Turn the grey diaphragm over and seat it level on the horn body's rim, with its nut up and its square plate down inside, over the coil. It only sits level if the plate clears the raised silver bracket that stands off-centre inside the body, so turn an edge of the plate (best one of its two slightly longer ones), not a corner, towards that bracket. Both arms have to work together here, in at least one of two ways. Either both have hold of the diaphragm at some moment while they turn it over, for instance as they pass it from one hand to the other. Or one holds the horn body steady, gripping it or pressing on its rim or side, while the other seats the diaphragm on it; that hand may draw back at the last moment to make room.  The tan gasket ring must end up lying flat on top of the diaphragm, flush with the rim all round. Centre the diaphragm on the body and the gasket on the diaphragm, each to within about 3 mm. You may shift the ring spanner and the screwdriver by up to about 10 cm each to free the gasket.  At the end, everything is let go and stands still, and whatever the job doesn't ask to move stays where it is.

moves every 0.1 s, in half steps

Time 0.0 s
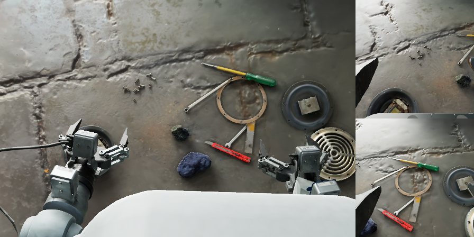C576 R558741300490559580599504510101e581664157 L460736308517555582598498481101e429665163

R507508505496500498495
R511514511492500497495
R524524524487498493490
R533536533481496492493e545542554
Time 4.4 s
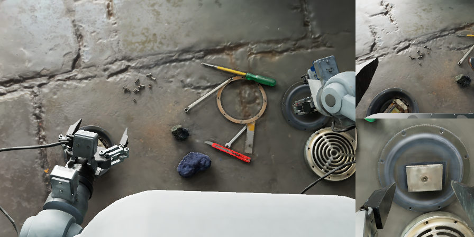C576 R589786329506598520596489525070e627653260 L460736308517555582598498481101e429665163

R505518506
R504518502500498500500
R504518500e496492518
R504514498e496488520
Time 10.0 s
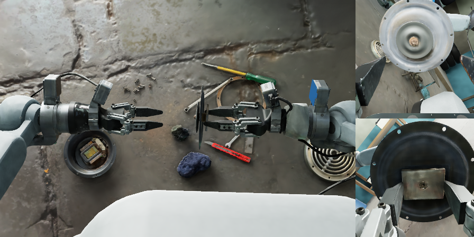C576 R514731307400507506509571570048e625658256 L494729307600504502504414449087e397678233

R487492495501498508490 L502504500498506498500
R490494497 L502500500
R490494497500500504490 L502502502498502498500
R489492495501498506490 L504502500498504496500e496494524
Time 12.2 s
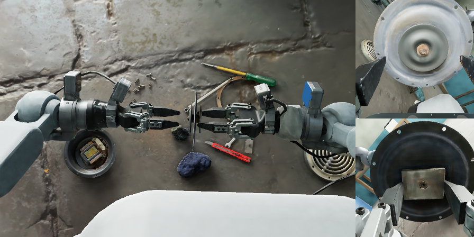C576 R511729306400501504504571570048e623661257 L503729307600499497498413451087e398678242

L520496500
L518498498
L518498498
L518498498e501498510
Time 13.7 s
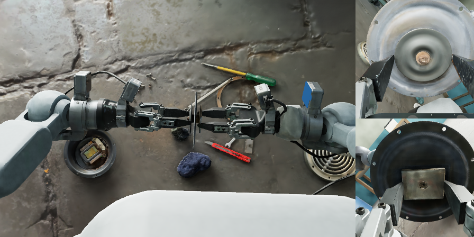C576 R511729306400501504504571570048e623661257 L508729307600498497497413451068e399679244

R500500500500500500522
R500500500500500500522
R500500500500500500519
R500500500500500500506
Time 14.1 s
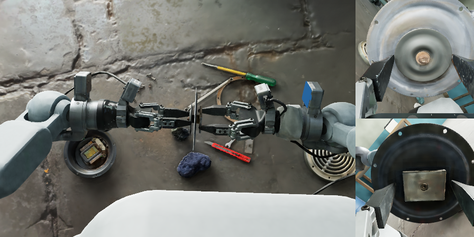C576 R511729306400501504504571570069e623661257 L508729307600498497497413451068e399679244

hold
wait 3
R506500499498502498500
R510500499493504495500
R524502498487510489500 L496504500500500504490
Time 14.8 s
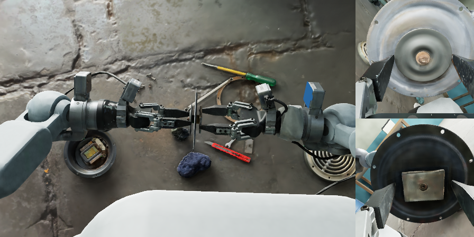C576 R512729306400504507508573568069e625659255 L508729307600498497497413451068e399679244

R532502497485516487500 L494508499501500508490
R538502496480520484500 L485514493501500514490
R539504492474520482500 L481520490502502518490
R534508497474520482500 L475524490502502522490
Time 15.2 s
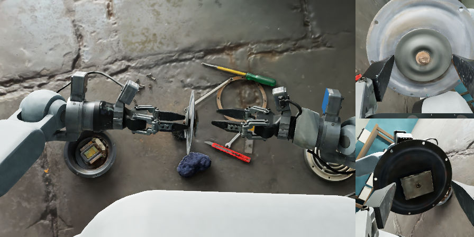C576 R520730308404518521527580553069e633650248 L505733306599510496506414450068e395675243

R526514502476522482500 L473528491503500528490
R517520508476522482500 L468530485503502530490e457458496
R513528513474522482500 L468526483505502530490e460456498
R510530517474522482500 L470528485503502530490
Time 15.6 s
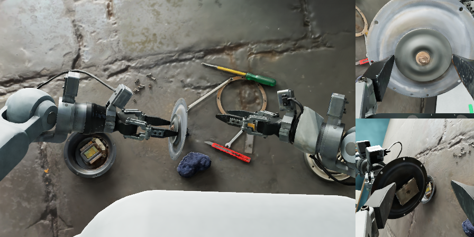C576 R524736311413536532546583531069e637645244 L498740304595532497526419448068e388668241

R510530521476522482500 L472528483503502530490
R510528523478522482500e503500490 L472532481503502530490
R510528525478522482500e499504494 L470530481503504530490
R510530521476522482500 L470528485503504530490e477464508
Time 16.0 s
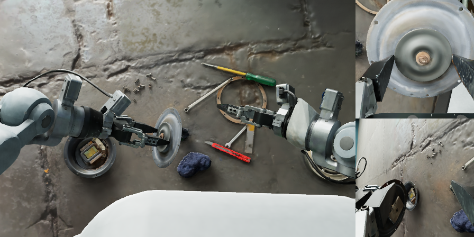C576 R527744316426555539561579507069e637645243 L491747300585553496542428446068e383662240

R508532519476522480500 L470528485503502530490e477462510
R504528526476520482500 L470530483503502530490
R505526528478520484500 L472528483503502530490
R509528529478522482500 L470528485503502532490
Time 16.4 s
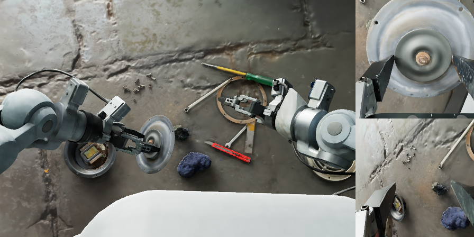C576 R530752321441572538571568481069e635648247 L484754298570571497558441444068e380657241

R507528527476522482500 L470530483503502530490e489478515
R507526531478522482500 L470530483503502530490e490478521
R511530533480522480500 L466532483503504532490
R513532533478524480500e463538534 L470528485503504530490
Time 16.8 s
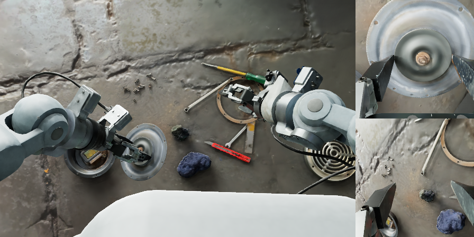C576 R531758325459585532574552458069e629653255 L477761295552585498569456442068e379653245

R513532533478524482500e459540536 L468530485503502530490
R513532533478524482500 L466530485503504532490
R517536531476524480500 L466530483503504532490e508478560
R516532539478524480500 L469530487503504532490
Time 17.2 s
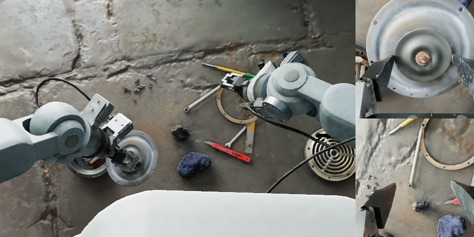C576 R533765330476595521571532437069e620660263 L470768292531595499577475441068e379649256

R518532536478522480500 L468532485503504530490
R514520525487514487500 L483518492502502518490
R514518525489514489500 L483516492502502516490
R518524518485516487500 L478518496504502518490e515498535
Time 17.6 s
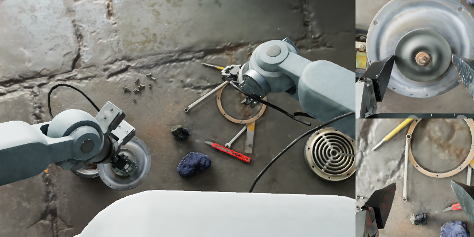C576 R535770334487599511566517426069e611664271 L466772290516599501579488440068e382650262

R508518523487514489500e454522522 L481518492502502516490e517498535
R512510517493510493500e473518507 L486510497501502512490
R509512511493508495500 L490508501501500508490
R511516505491508493500 L486510499501500510490
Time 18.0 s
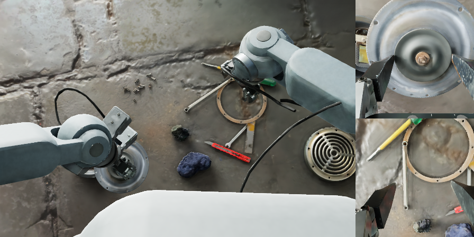C576 R536773336493600505561508421069e604667274 L464774289508600502579494439068e385650267

R507514511493508493500 L486512497501500510490e515488535
R509510515493508493500 L487512493501500508490e516484543
R509508509495506494500 L482506504501502508490
R509508509495506494500 L484506504501500508490
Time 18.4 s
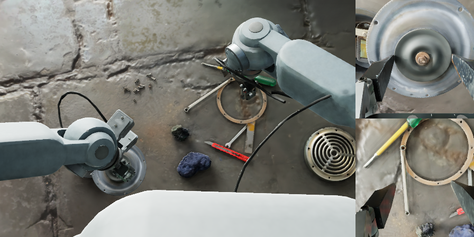C576 R536775338497600501557503418069e599668277 L462776288504600501579498439068e387648272

R511508509493506495500 L488508503503500510490
R507504509496504496500 L492506499e513490527
R507502505e494506499 L496504496e508484523
R504500502e497508494 L490502505
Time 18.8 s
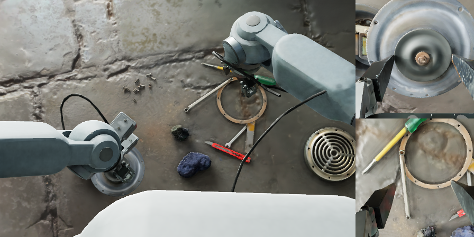C576 R537775340500600499556499417069e597668279 L461777287501600502579501439068e389648275

L495502507
R502504498 L494502503
L494500505
L496500502
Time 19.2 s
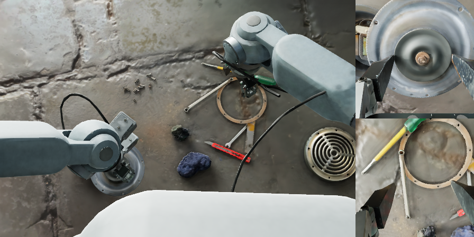C576 R537776339499600499555499417069e596669278 L461777288500600502579501439068e389648275

L496500502
hold
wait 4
R494506501500500500478 L491502507
R486514501500500500478 L481504512
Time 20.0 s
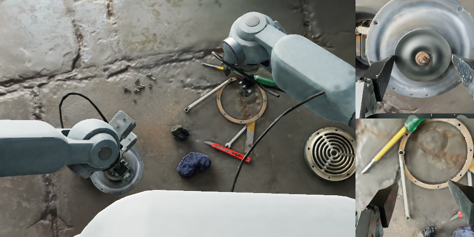C576 R536777339500600499556499417057e595670279 L460777289500600502579501439068e389647276

R470528503500500500463 L460506524
R462540504500500500474 L449508531e491458515
R462550500500498498485 L441516538e496458522
R470550501 L445520535
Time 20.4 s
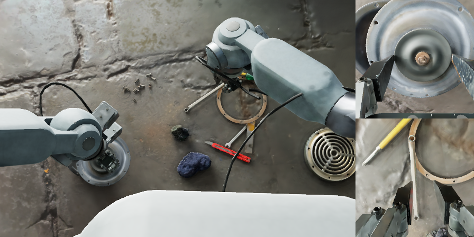C576 R528784340499600499556500417027e586673280 L451779294501600502579501438068e388641277

R476544500 L454520528
R490528501 L471514515
R496524500 L479514512500500500490e508482521
R494524503 L483516510e513480527
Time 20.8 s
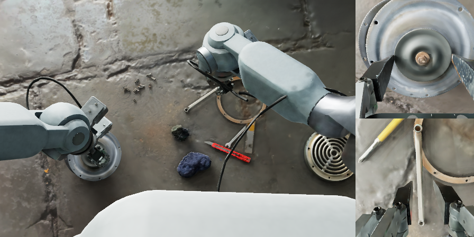C576 R525790341500600499556499417027e580675281 L445783298501600502579501439068e388639279

R490524499 L479514512
R494520499 L485512509
R498516500 L491510507
R500510500 L494506505e512488519
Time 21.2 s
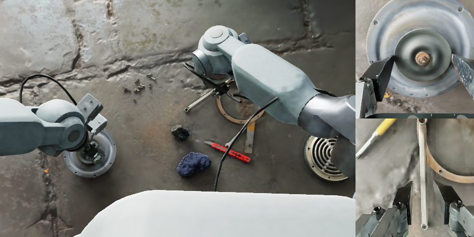C576 R523794341500600499556499417027e576676281 L442785300500600502579501439068e389638281

R500510500 L498510500e516488525
R500514500 L498512502
R498516500 L496514502
R502512500 L498512500
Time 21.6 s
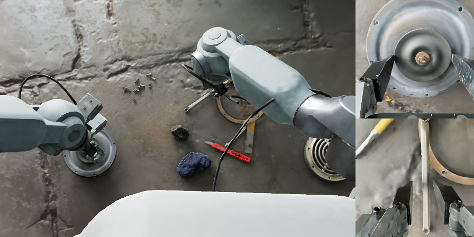C576 R522796341500600499556499417027e574676281 L441787301500600503579501439068e392637284

R502504500 L500506496
R502502500 L502502496e505494510
R502500500500500500474 L502502496e505494510
R502500500500500500474
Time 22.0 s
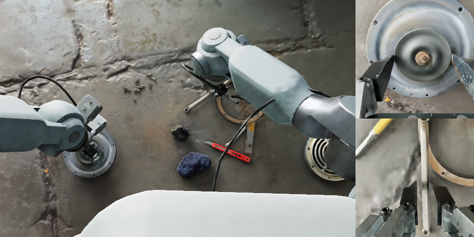C576 R523797341500600499556499417012e573676281 L441788300500600502579501438068e392637285

R500500500500500500485
R500500500500500500494
R502500500500500500494
R500500500500500500494
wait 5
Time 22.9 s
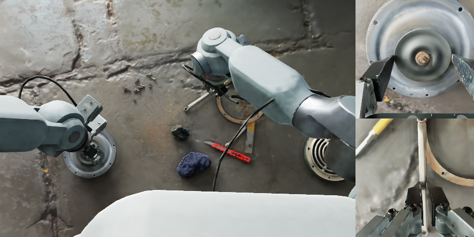C576 R523797341500600499556499417007e573676281 L441788300500600502579501438068e392637285

R500496500 L500500502502500498515
R500494500 L500500502502500498515
R490492503500494500494 L498500500500500500513
R484490506500492500494 Le509492513
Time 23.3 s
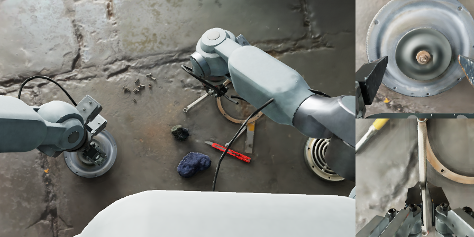C576 R522796340500600498558499419007e573676281 L442788300501600503579501439082e392637285

R479494510502492500494 Le509490515
R479500510502490500494
R489506507 L500496498
R499506506 L500492498
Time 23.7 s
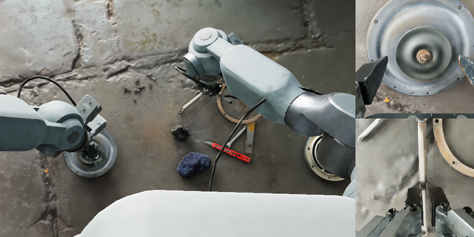C576 R518797341500600499562499422007e570676282 L441787300501600503579501438082e393635286

R503502506500500500516 L498474500
R501498506500500500516 L498460502502502498500e488462503
R501488506502500500513 L490454501507508491500e473450487
R496480504 L480454496509514487500
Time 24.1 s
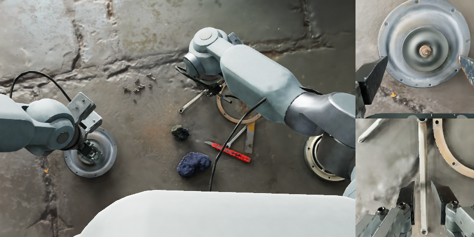C576 R518796341500600499563499422022e571676282 L440779301505600506576500435082e388628283

R506468501504500498500 L463460489510516481500
R516460500505500493500 L463466493514520477500
R529468493513496485500 L453470488514520477500
R537478486520494480500 L457468490514520477500
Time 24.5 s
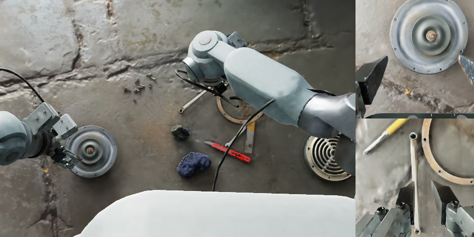C576 R524790341509599507563500422022e578675282 L433772300524596514564495423082e377620269

R544490474520494476500 L453470494516520476500
R549498465520492474500 L454470498516520476500
R547498467522492474500 L447472497514520477500
R551500467522494474500 L450470499516520476500e480494442
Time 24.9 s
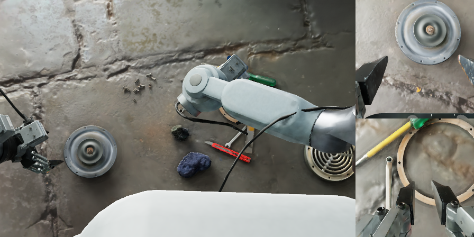C576 R535789336528593524566500425022e583676279 L425765299545587519548494413082e371615256

R551500467522494474500 L446472499516520478500e485500451
R555502467521494472500 L450472499516520476500
R553502469519494472500e503522470 L452476503514518479500
R546502472516494476500e503528464 L456482500511516485500
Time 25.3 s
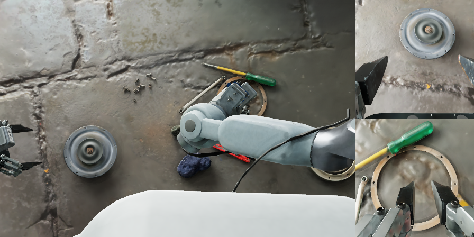C576 R547788331544580540569498428022e584678275 L416759298562576520534497406082e369616250

R532506473511498485500 L468488499509512489500
R529502483509498487500 L482492502505506493500
R527500487509498489500 L490496501502504496500
R521502488509498491500e502526460 L496494502503504494500
